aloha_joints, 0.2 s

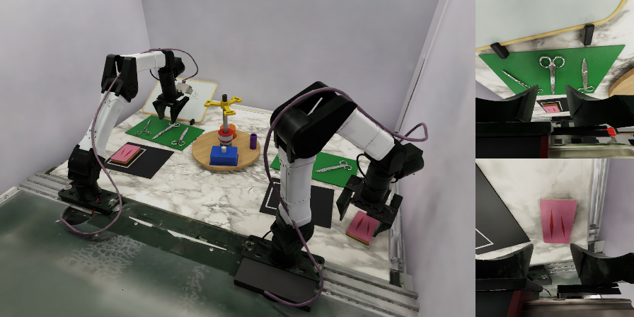R joints -47 84 47 -43 -9 -32, 166 -472 49, 23 -2 -97, -25 -97 -4, 87. L joints 0 143 133 -76 0 10, 467 314 57, 7 0 -100, -16 -99 -1, 65. Camera -473 -370 673, 75 29 -59, 37 -93 0
[-0.002, 2.499, 2.330, -1.322, 0.006, 0.167, 0.74, -0.825, 1.464, 0.821, -0.755, -0.160, -0.553, 0.99]

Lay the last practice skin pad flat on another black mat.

[-0.002, 2.499, 2.330, -1.322, 0.006, 0.167, 0.75, -0.839, 1.438, 0.818, -0.657, -0.176, -0.534, 1.00]
